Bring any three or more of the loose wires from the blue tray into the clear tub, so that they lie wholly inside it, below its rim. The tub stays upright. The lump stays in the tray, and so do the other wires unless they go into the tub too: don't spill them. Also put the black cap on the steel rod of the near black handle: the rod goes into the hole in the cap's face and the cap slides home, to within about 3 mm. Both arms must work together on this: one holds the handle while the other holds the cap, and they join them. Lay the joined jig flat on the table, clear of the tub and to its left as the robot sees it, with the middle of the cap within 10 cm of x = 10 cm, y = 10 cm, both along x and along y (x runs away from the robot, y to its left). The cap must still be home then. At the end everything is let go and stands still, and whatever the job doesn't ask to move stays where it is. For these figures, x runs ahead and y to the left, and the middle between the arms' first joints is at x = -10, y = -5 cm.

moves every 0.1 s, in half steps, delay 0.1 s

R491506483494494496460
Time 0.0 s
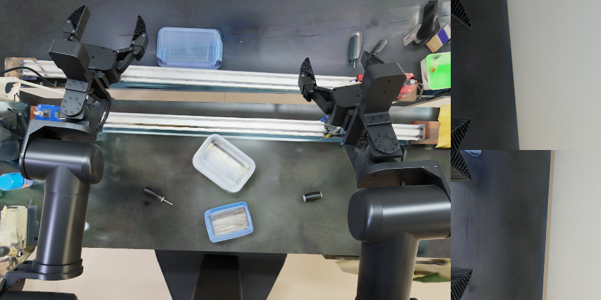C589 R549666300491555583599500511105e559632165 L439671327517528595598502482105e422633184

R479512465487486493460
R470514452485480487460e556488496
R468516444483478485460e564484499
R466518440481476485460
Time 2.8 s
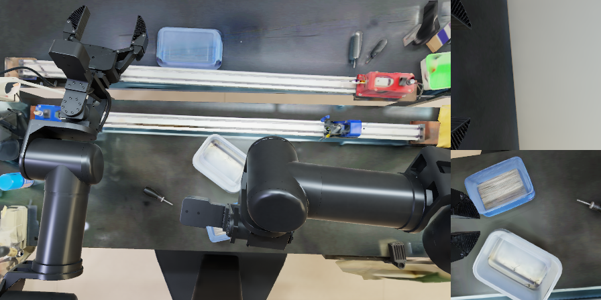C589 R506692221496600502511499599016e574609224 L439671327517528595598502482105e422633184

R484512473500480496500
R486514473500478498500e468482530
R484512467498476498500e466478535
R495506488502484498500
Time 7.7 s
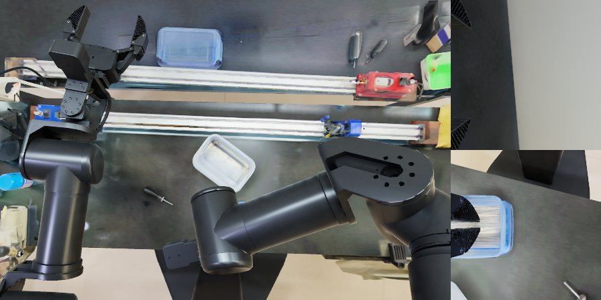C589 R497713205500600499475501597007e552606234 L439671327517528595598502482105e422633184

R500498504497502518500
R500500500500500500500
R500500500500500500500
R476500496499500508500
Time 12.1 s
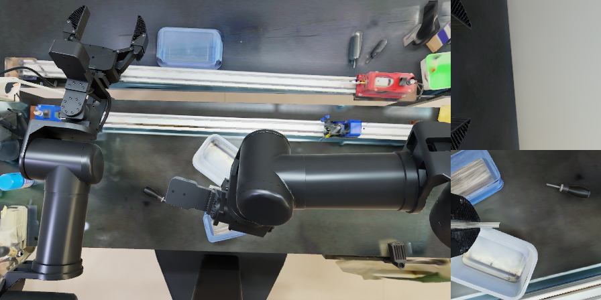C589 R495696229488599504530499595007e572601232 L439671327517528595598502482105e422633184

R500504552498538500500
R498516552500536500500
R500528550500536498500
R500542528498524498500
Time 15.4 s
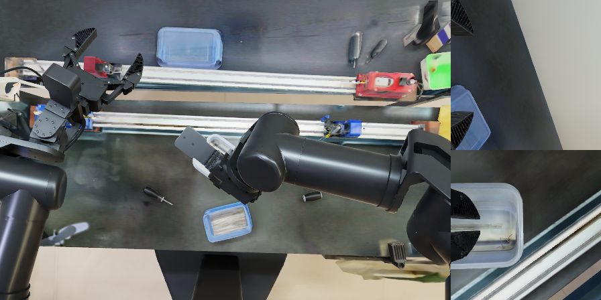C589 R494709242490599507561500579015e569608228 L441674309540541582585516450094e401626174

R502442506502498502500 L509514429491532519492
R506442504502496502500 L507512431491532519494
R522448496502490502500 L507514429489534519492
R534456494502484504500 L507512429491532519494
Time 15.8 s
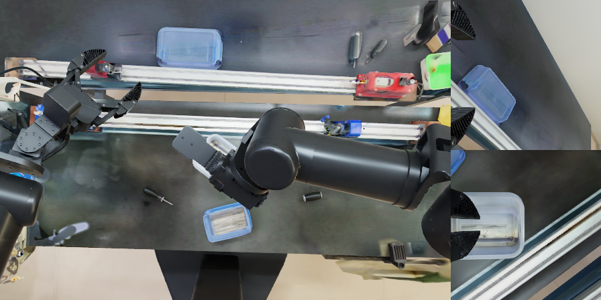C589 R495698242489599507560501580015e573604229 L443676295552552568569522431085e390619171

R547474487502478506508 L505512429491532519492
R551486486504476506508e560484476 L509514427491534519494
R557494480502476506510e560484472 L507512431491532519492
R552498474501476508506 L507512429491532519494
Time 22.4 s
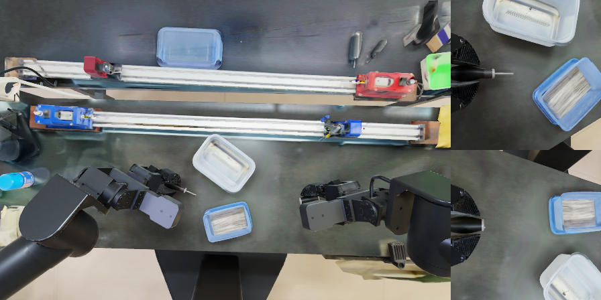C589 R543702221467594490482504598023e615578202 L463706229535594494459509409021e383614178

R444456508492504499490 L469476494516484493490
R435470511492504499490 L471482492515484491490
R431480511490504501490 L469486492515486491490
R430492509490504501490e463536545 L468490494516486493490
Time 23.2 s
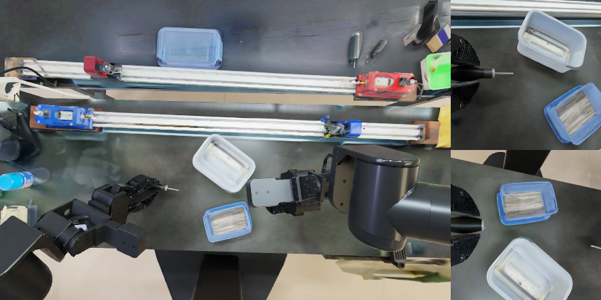C589 R519694223468592479491520598023e603586218 L452699230545585526483537409021e370597166

R430504507490506499490 L471500490512486493490
R432504509490506499490 L475500492512488493490
R432504507488506499490 L475502494510490495490
R432504509488506499490 L482500495508492495490
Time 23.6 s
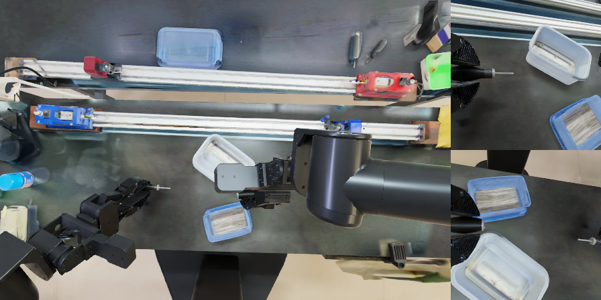C589 R505695225468591472496528596023e591593226 L447698230547579539495547412021e368592163

R432504509490506499490 L484500495506494498490
R434506507490506499490e437538513 L490500495
R432506505490506499490e434538509 L496502496
R430506503490506499490
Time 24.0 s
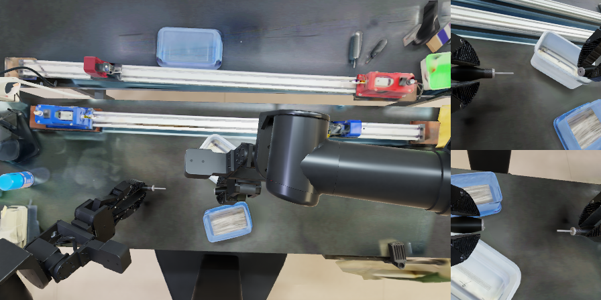C589 R491695227468589467500535594023e578599230 L445698229547577544498550413021e368590161

R432506503490506499490
R440506502492504499490
R450506502
R458506501496502500490
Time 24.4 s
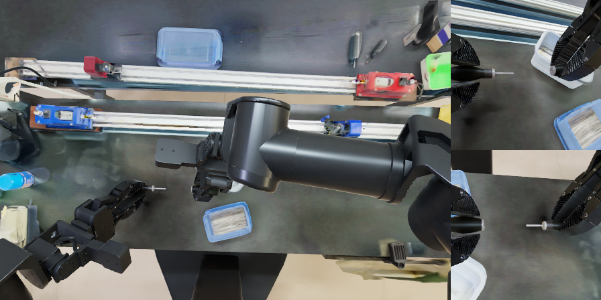C589 R478697228467587463504540591023e566604233 L445698229546577543498550413021e368590161

R478504500
R484504499
R480504497
R478502496
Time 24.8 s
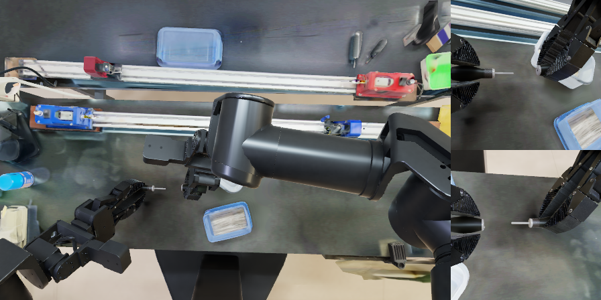C589 R473697228467586462504542591023e560605233 L445698229547577543498550413021e368590161

R484502499
R486504501
R486504499
R486504499
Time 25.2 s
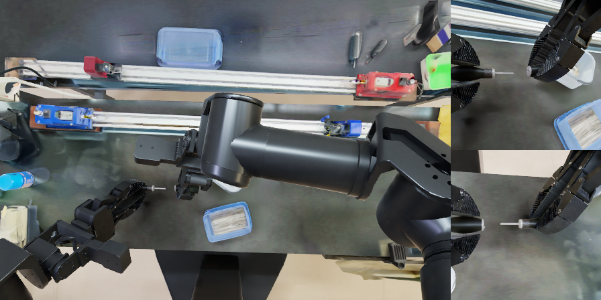C589 R469698228467586462504542591023e557606233 L445698229546577544498550413021e368590161

R488502499
R494502498
hold
hold
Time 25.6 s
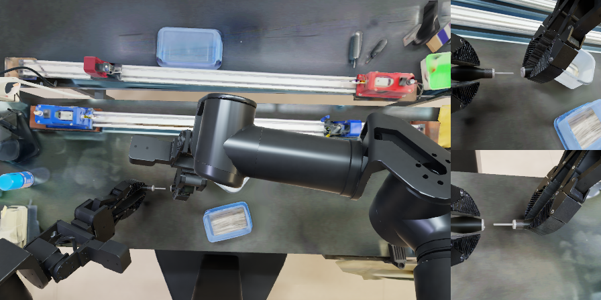C589 R467698228467586462504542591023e554606233 L445698229546577544498550413021e368590161

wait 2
R498502500
R494502498
R490502497
R490502497
R492502499
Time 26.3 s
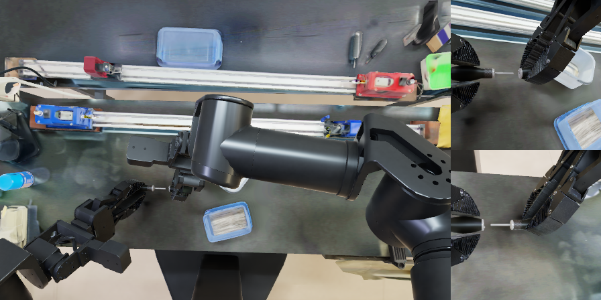C589 R466699227467586462504542591023e553606233 L445698229546577544498550413021e368590161

R492500501
R492500501
R492500501
R494500500
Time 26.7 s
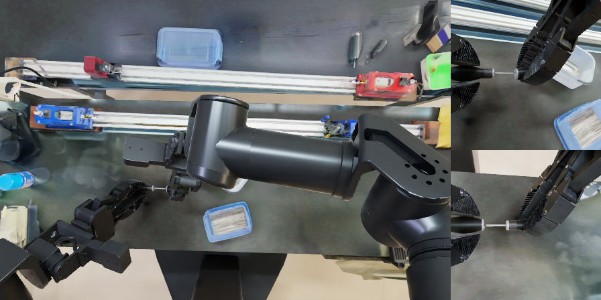C589 R464699227467586462504542591023e552607233 L445698229546577544498550413021e368590161

R494500500
R492500503
R492500501
R496500500
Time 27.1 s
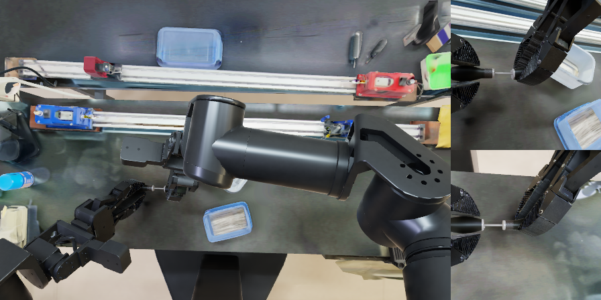C589 R463699227467586462504542591023e551607233 L445698229546577544498550413021e368590161

hold
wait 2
R492500501
R486500501
R482500499
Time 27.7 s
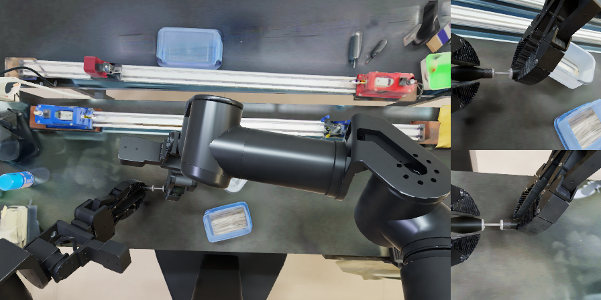C589 R462699228467586462504542591023e549607233 L445698229546577543498550413021e368590161

R484500499
R490500499
R490500501
R488500501
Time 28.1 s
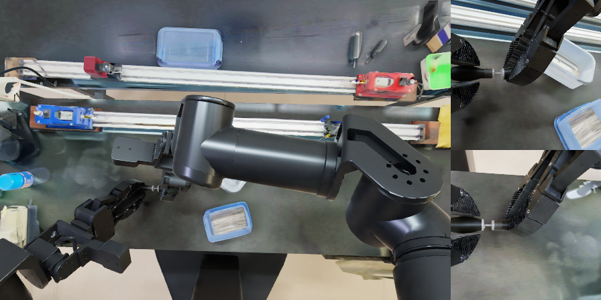C589 R459699228467586462504542591023e547607233 L445698229546577543498550413021e368590161

R490500499
R492500499
R492500499
R494500498
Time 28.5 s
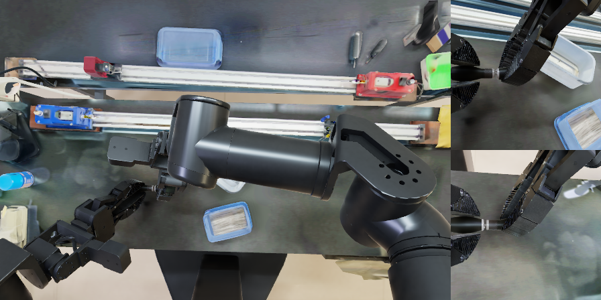C589 R457699228467586462504542591023e545607233 L445699229546577543498550413021e368590161

hold
hold
hold
R498500500500500500520
R498500500500500500520
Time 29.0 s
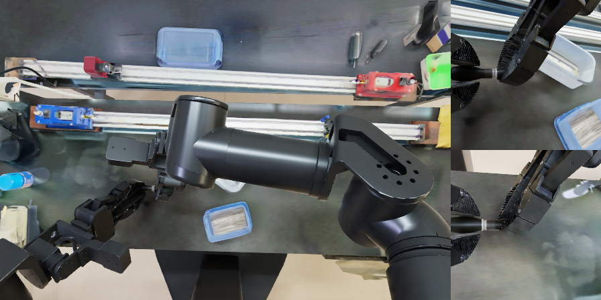C589 R457699228467586462504542591023e544607233 L445699229546577543498550413021e368590161

R500500500500498500517
R500500500500500500507
hold
hold
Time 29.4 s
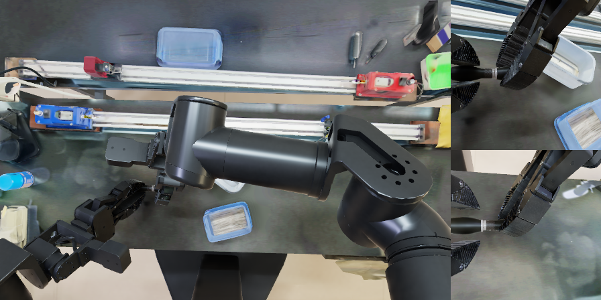C589 R456699228467586462504542591041e544607233 L445699229546577543498550413021e368590161

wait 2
R506486506
R511474511
R520460523
R526452524
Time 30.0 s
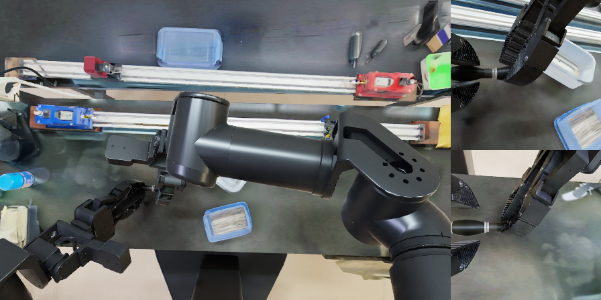C589 R458696228467586461504542590041e546606234 L445699229546577543498550413021e368590162

R536454521 L498506500492500499490
R541460517 L496514500482502499490
R551466510502500500505 L490520507476502500490
R553470508502500500505 L491522509472502500490
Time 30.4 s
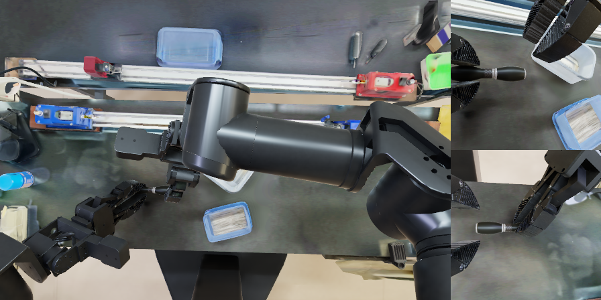C589 R466687231467586461504542590042e554602236 L445701228548581535498541409021e368591163

R550474504500500500506 L491524509470500500490
R544478505 L495522508472500498490
R528486504 L497516508484500499490
R522488502 L495516508484500499490
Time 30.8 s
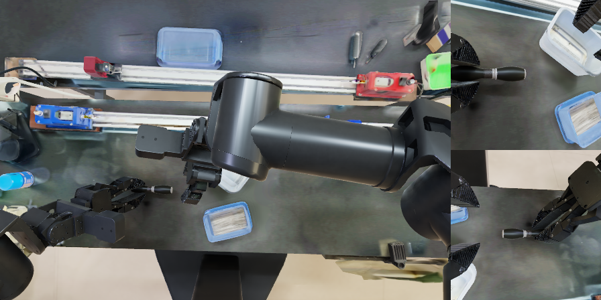C589 R475683231467586461504542590047e564599237 L443705229548586517497521402021e369596167

R522486500e523478508 L496522498476502500490
R520490505e519476511 L495516508484500501490
R511498509 L499514508488500501490
R502500504 L498516500488500501490
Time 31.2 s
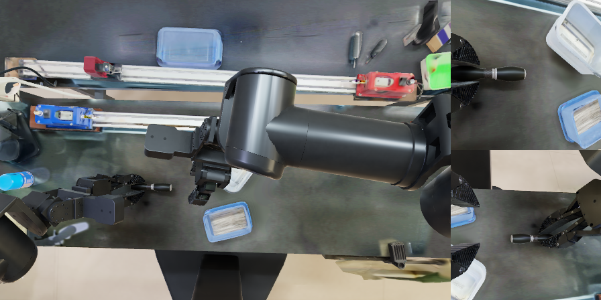C589 R479680231467586461504543590048e567596237 L442708229548587506496509400021e371600170

L498516502488500503490
L498514500490500503490
L500512504494500504490
L498516500496500506490
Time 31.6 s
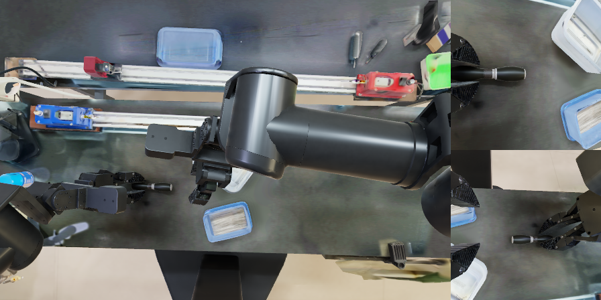C589 R479680231467586461504542590048e568596238 L442711229546589499496501400021e373603172

Re501486508 L502512500
Re501486508 L500506498
R504502504
hold
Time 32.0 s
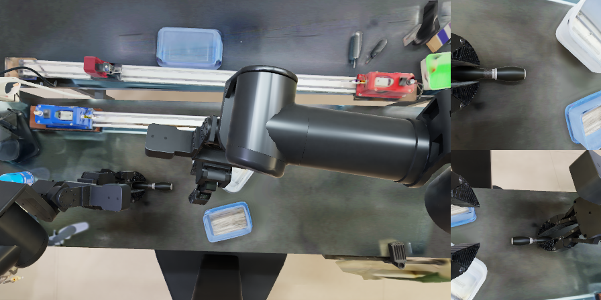C589 R479680231467586461504542591048e568594238 L442713229545589498496500400021e375605172

hold
hold
hold
L502502500498500502522
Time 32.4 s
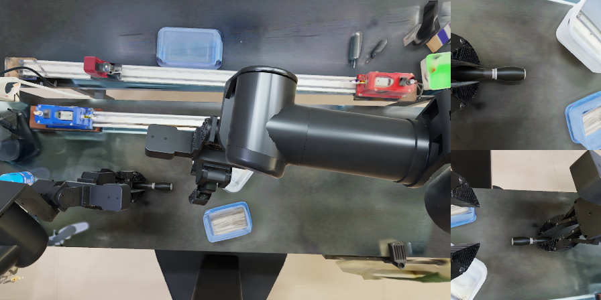C589 R479681231467586461504542590048e568594238 L441713229545589498496500400021e375605172

L502502500500498502522
L502500500500500500519
L500500496498500500508
hold
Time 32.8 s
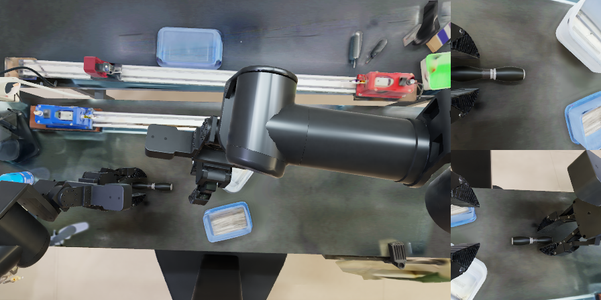C589 R479680231467586461504542591048e568594238 L442713229544590498496500400041e375605172

hold
hold
hold
L494484502
L490470501
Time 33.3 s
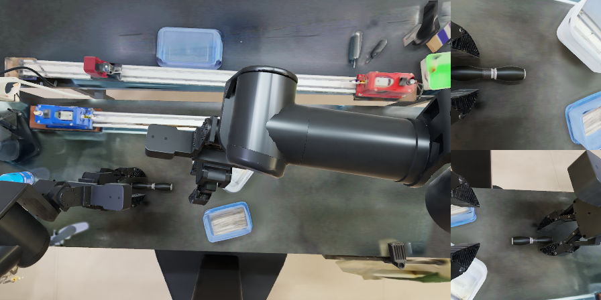C589 R479680231467586461504542591048e568594238 L442713229544590498496499400042e374604172

L484458499500500500505
L484452495500500500505
L482448499500500500506
L482450497
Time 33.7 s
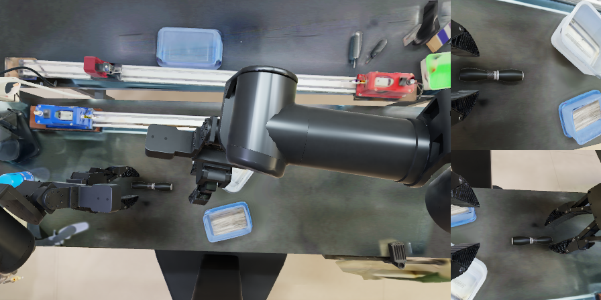C589 R479681231467586461504542591048e568594238 L439704229545589498497500400046e370598172

L484458499
L486464497
L492480497
L496494496
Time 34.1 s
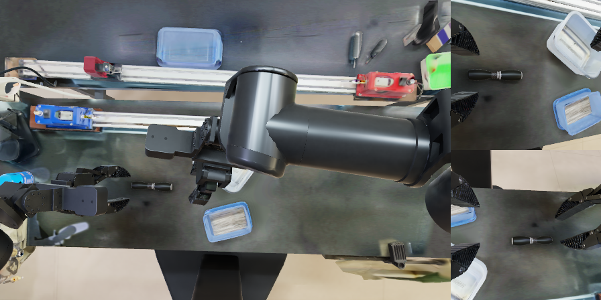C589 R479680231467586461504542591048e568594238 L437695230545589498497500400049e366591173

L498502496
hold
hold
hold
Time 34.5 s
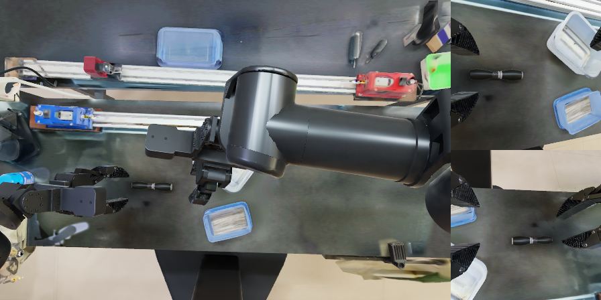C589 R479681231467586461504542591048e568594238 L436695229545589498497500400049e365590174

hold
hold
hold
hold
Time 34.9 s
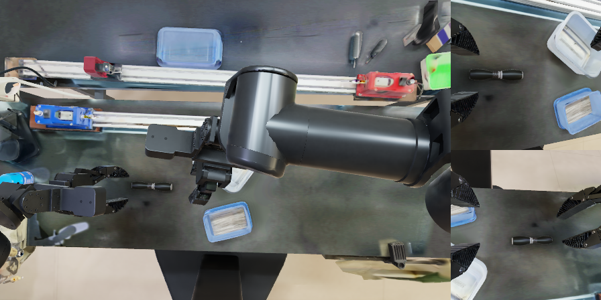C589 R479681231467586461504542591048e568594238 L436695229545589498497500400049e365590174

hold
hold
hold
hold
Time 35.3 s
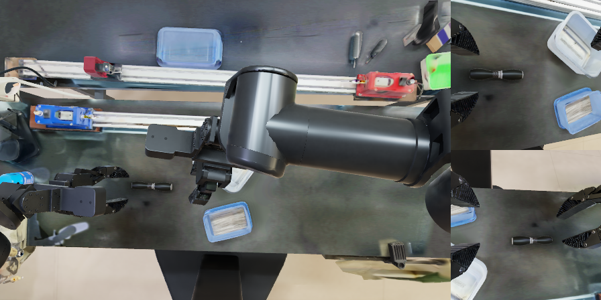C589 R479681231467586461504542591048e568594238 L436695229545589498497500400049e365590174

hold
hold
hold
hold
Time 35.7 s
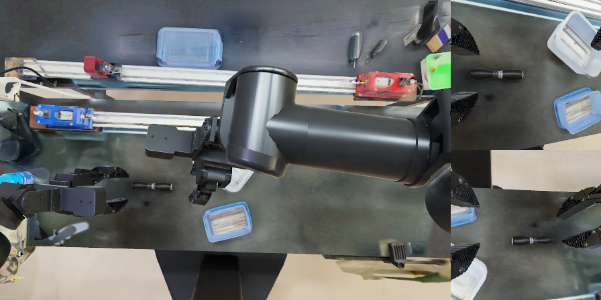C589 R479681231467586461504542591048e568594238 L436695229545589498497500400049e365590174

done
